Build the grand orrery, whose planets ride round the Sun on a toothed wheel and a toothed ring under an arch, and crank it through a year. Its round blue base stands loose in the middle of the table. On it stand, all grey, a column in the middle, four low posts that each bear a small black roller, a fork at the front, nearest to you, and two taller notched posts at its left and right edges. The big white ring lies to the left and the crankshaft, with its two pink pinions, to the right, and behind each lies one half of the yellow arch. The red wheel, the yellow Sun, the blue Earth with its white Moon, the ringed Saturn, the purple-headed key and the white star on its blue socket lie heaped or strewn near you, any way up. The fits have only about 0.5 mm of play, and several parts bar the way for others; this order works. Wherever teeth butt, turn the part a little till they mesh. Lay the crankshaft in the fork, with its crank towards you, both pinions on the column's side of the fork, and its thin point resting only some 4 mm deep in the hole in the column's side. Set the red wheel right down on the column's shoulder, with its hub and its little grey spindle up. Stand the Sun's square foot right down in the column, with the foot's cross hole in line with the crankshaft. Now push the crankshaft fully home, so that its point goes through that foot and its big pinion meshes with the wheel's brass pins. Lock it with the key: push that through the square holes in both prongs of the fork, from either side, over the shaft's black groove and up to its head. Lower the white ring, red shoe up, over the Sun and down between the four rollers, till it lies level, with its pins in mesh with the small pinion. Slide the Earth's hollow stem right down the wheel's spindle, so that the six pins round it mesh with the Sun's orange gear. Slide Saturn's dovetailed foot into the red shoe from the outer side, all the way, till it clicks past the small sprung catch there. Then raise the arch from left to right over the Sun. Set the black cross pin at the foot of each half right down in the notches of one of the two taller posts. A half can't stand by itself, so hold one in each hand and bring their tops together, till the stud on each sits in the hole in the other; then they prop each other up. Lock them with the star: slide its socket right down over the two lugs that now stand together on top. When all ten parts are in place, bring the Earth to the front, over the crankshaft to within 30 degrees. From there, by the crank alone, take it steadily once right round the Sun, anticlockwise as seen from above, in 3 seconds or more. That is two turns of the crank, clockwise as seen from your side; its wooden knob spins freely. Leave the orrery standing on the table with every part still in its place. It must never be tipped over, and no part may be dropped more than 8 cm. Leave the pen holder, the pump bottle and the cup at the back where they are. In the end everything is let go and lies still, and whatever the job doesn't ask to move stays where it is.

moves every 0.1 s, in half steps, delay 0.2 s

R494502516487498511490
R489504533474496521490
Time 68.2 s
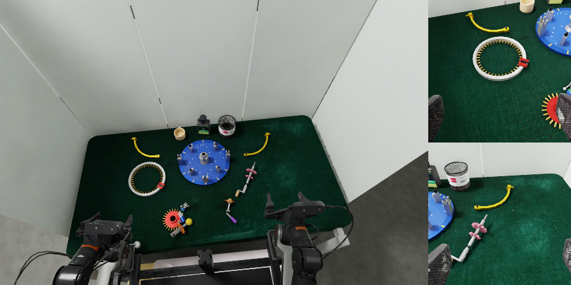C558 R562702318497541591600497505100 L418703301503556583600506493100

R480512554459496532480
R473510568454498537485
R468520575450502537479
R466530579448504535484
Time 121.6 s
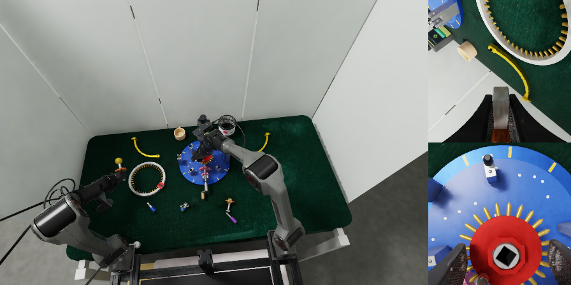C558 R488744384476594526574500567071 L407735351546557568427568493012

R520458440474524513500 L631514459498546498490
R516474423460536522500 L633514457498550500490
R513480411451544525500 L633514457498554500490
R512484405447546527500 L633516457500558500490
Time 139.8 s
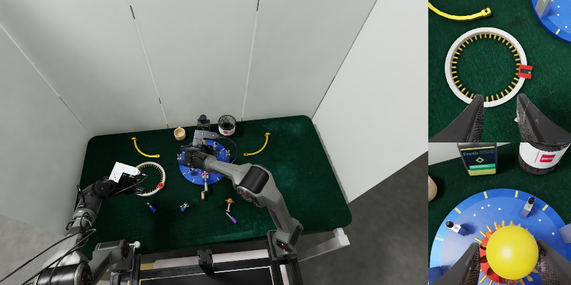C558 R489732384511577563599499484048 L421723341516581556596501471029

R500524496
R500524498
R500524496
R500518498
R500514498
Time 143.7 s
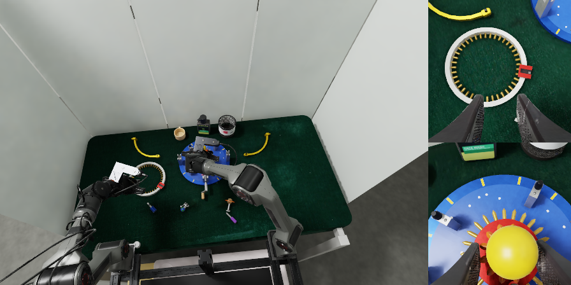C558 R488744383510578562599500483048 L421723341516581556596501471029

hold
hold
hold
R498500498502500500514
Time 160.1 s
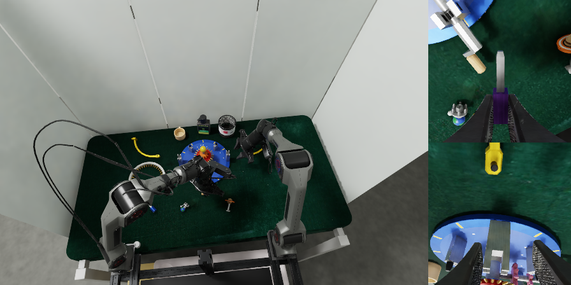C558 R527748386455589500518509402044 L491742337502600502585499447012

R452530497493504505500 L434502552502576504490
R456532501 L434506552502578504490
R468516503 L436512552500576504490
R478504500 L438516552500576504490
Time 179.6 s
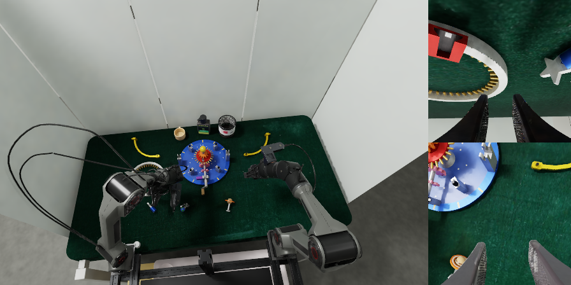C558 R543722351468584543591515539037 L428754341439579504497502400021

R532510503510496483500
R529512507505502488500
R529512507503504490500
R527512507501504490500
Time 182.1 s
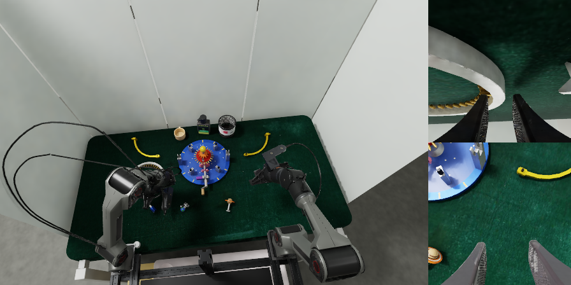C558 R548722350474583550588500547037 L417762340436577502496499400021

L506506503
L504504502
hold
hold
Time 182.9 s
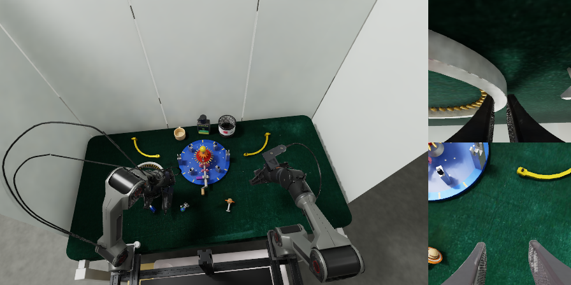C558 R548722350474583550588500547037 L417763340437578503496501400010

L500500500500500500490
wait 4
L500476500
L502454500
L513432509500508498490
L526420519503516494490
L554406540507536487490
L577396554512550479490
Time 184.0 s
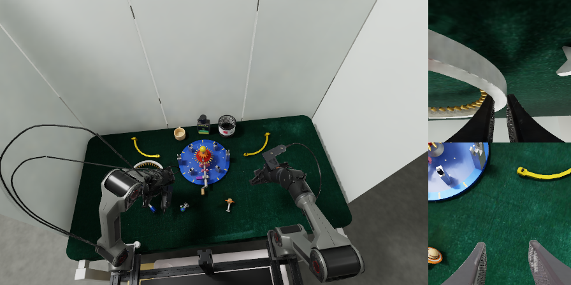C558 R548722350474583550588500547037 L418757341437578504494500400010

L594390564512562479490
L602390567512564481490
L607398571509568489490
L609404574507570493490
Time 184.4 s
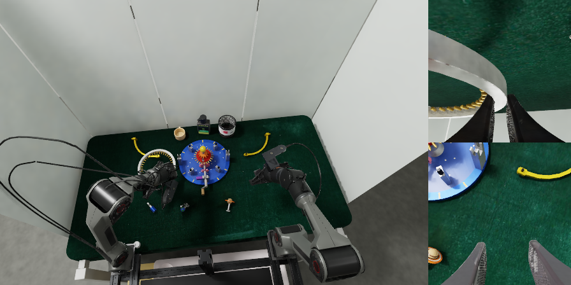C558 R548722350474583550588500547037 L429743350449582524468507406010

L617420576502572500490
L620430581500574504490
L626450583497574512490
L626468583496574516490
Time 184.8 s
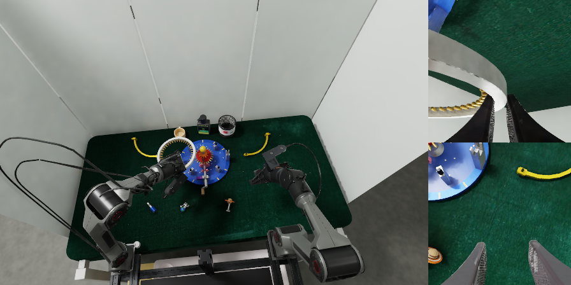C558 R548722350474583550588500547037 L447730362464583542435510425010

L602498565499560514490
L578518546499546512490
L549542527502526504490
L532554517504516498490
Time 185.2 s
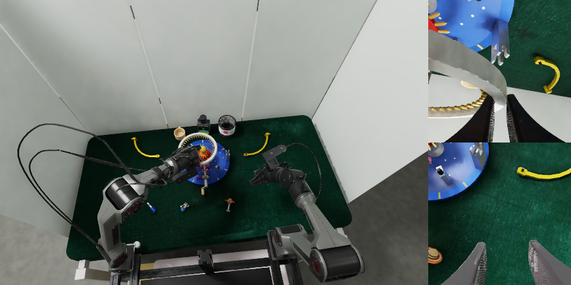C558 R548722350474583550588500547037 L464730374473582550412499453010

L523552512507510495490
L517552508507506495490
L517526508505504492490
L517502508505504492490
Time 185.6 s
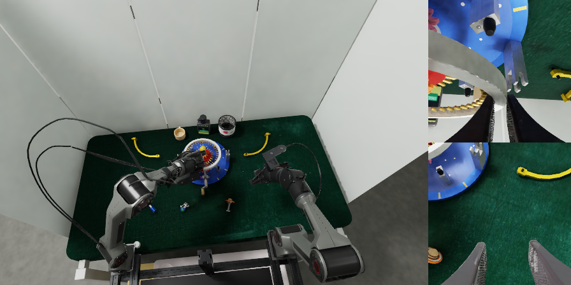C558 R548722350474583550588500547037 L467741376474582551408496460010

L517486508505504492490
L515482508505502492490
L515482508507502495490
L515482508507502495490
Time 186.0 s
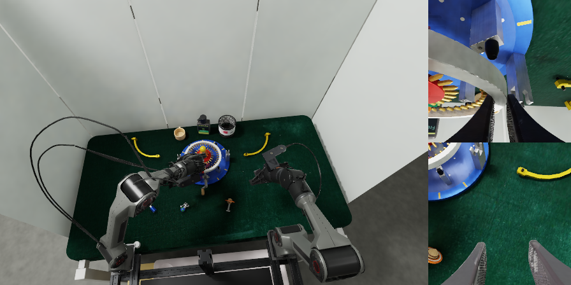C558 R548722350474583550588500547037 L468745376475582551408496461010

L514484505505504494490
L512484505505502494490
L508486505
L504492502
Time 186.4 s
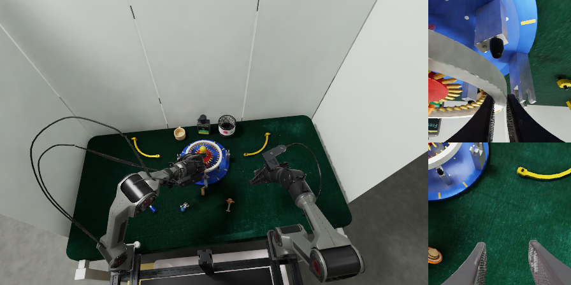C558 R548722350474583550588500547037 L469745376476582552408498461010

L502494502
L502498500
hold
hold
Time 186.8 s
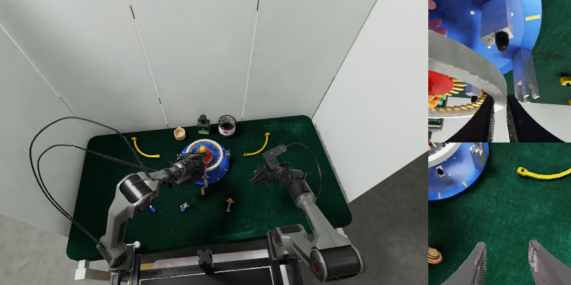C558 R548722350474583550588500547037 L469743377477582553408499461010

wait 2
L496502504
L491504507500500502490
L487508511
L487508509
L489508507
L490508503
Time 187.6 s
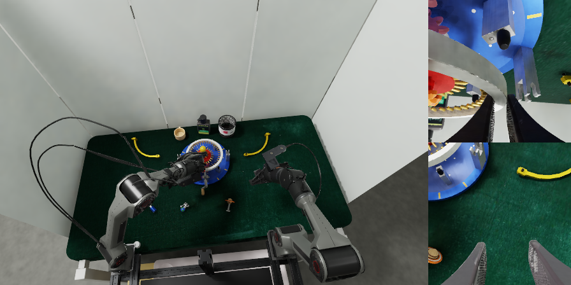C558 R548722350474583550588500547037 L469743377477581554408500462010

L490508503
L490508503
L490508503
L492508501
L494508499
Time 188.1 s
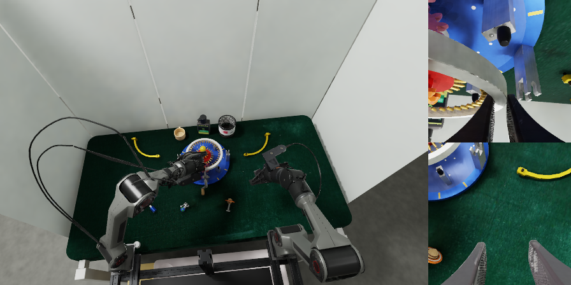C558 R548722350474583550588500547037 L469743378477581554408500461010

L498506500
L498504500
hold
hold
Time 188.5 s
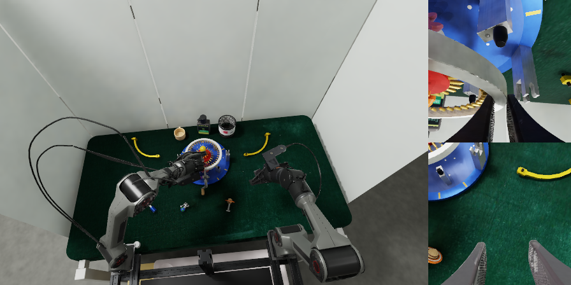C558 R548722350474583550588500547037 L468744378477581554408499461010

hold
L502504496502502502490
L506508497500504502490
L507512495
L505516494
L503516494
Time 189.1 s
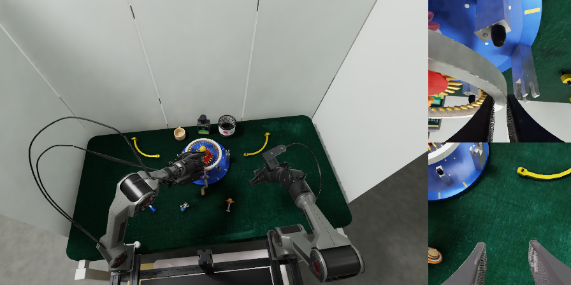C558 R548722350474583550588500547037 L468744378476581554408498462010

L503516494
L500512500502498500490
L498510504
L500508500504498500490
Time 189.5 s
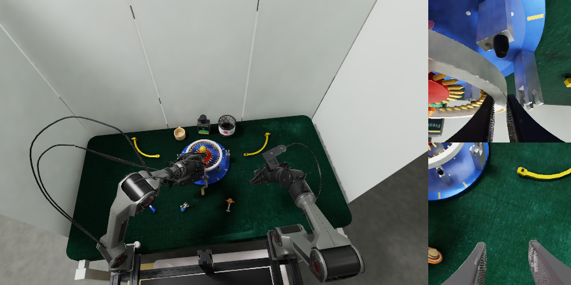C558 R548722350474583550588500547037 L468746378477581554407498463010

L504510496
L504510496504500500490
L502512496504500500490
L502512496506500501490
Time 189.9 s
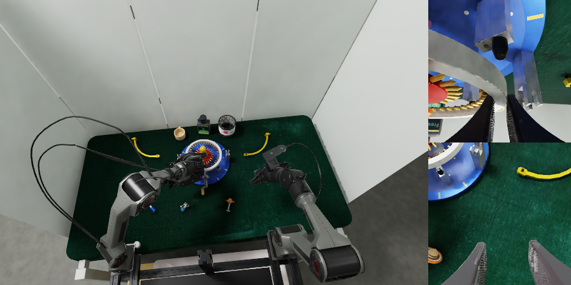C558 R548722350474583550588500547037 L468747379476580555407498462010

L502514496
L502516496
L502520496504500500490
L504518496
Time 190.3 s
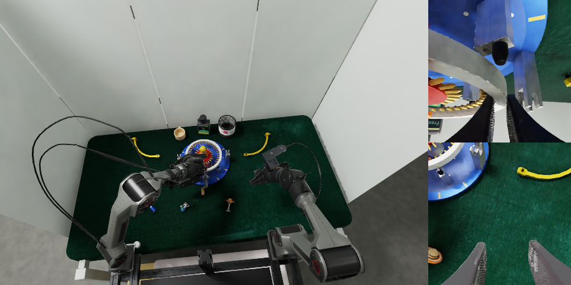C558 R548722350474583550588500547037 L468747379476578558407499462010

L504516496
L504516496
L504514496
L504514496
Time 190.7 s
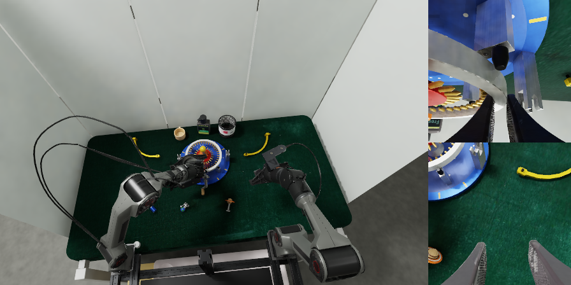C558 R548722350474583550588500547037 L468748378475577559407499462010

L504514496
L504512496
L502508498
hold
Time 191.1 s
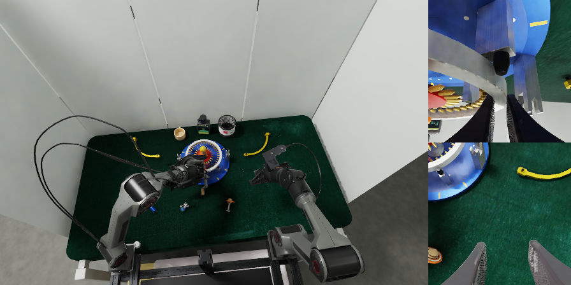C558 R548722350474583550588500547037 L468749378475577559408500461010

hold
hold
hold
hold
hold
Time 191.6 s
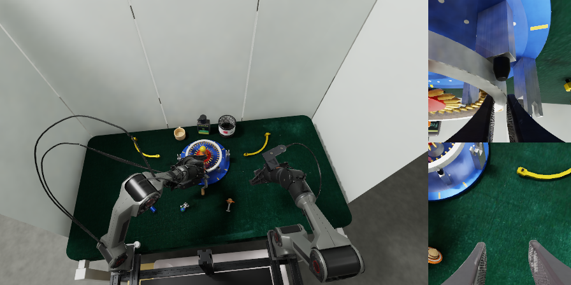C558 R548722350474583550588500547037 L468749378475577559408500461010

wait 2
L500492500
L500482500500498498490
L496474500496498500490
L494468499494496499490
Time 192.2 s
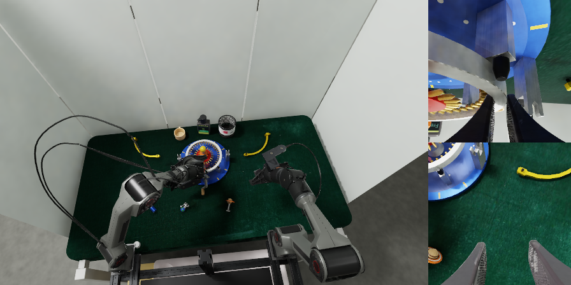C558 R548722350474583550588500547037 L468749378476577559407500462010

L496462498490496501490
L498456496488494503490
L498458496492494501490
L496464496498492500490
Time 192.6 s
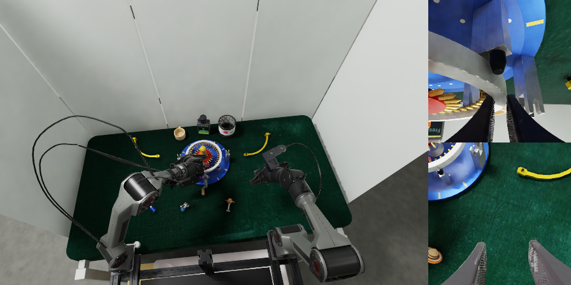C558 R548722350474583550588500547037 L468749379476580555407496465010

L494472495500492498490
L494472495502492498490
L494472495502492498490
L496472496502492498490
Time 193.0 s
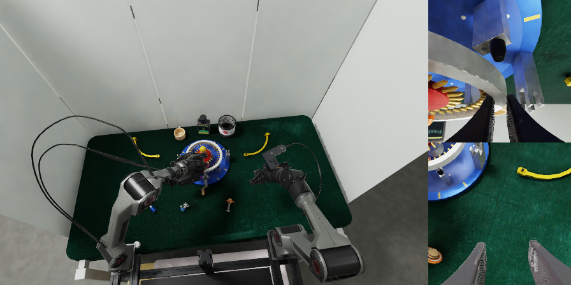C558 R548722350474583550588500547037 L468747379475581553406494465010

L496474498502492498490
L496480498502494498490
L498490498
hold
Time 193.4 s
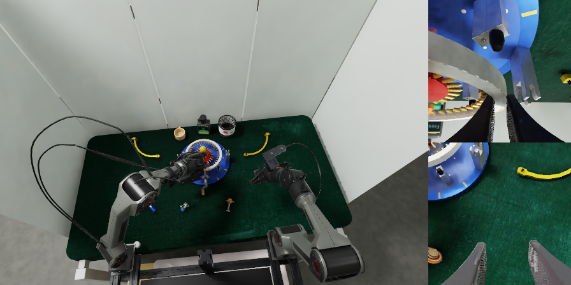C558 R548722350474583550588500547037 L468745378474581552407495463010

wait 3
L502506500
L506510499500502500490
L506512499
L504516498
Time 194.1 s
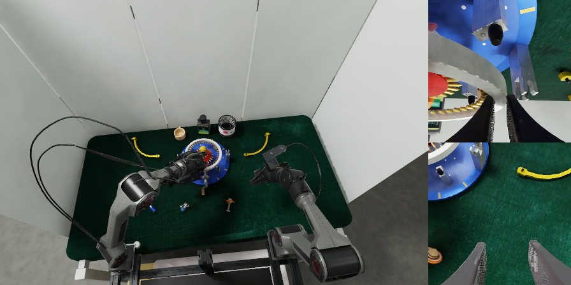C558 R548722350474583550588500547037 L468744378474581552407495462010

L502520500
L502524502
L500524504
L497522508
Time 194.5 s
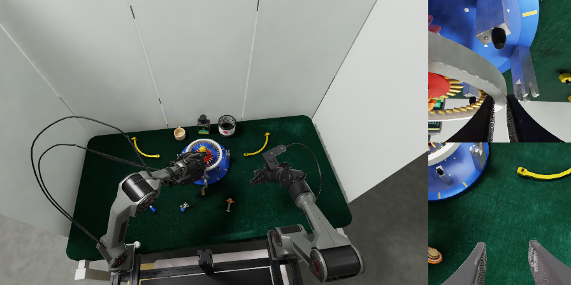C558 R548722350474583550588500547037 L469744378474581552408495462010

L499520506502504502490
L499518506
L500518504504504502490
L500518502504504500490
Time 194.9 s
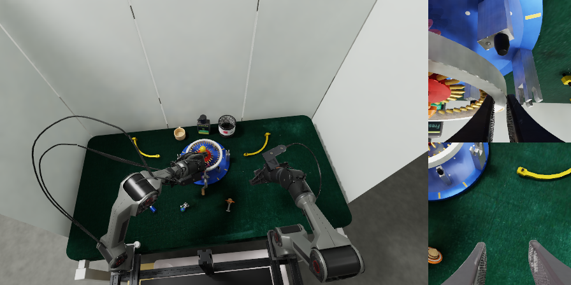C558 R548722350474583550588500547037 L469746378474581553408495462010

L502518500504504500490
L502518500504504500490
L502518500
L502518500504504502490
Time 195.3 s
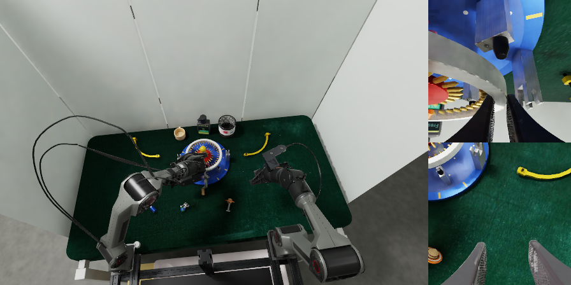C558 R548722350474583550588500547037 L468746379474579555408496462010

L502522500
L504524498504504502490
L504524498
L504522498
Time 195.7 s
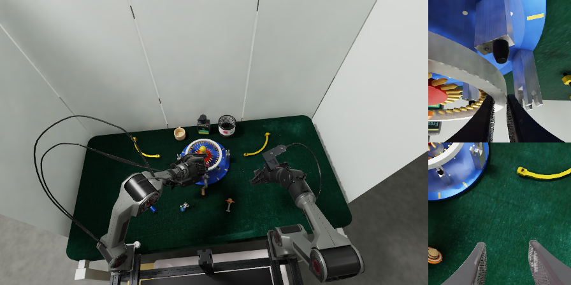C558 R548722350474583550588500547037 L468747379473578557408497462010

L502520500
L502520500498506502490
L502520500498506502490
L502518500
